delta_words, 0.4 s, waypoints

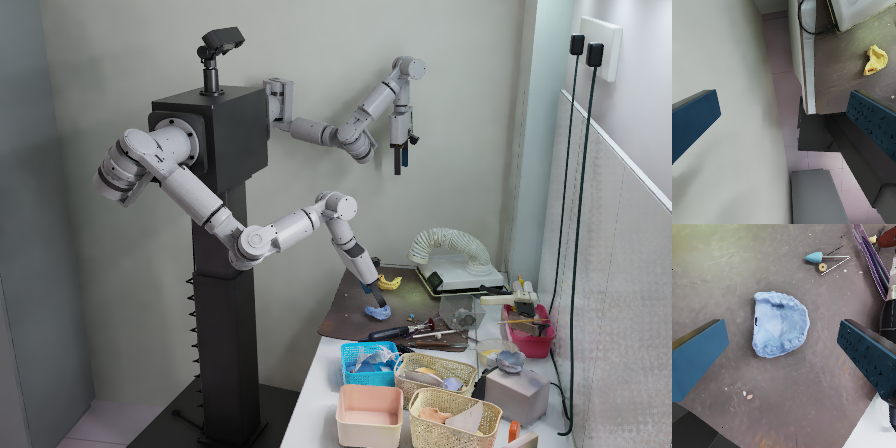R 104 814 1663, 41 90 16, 37 0 -93, 82. L 209 569 2095, 3 100 0, -30 1 -95, 94. Camera 884, 0 34 94, 100 0 0

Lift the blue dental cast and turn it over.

R right 15 down 50 away 5 ccw 1 close 1 L tipaway 0
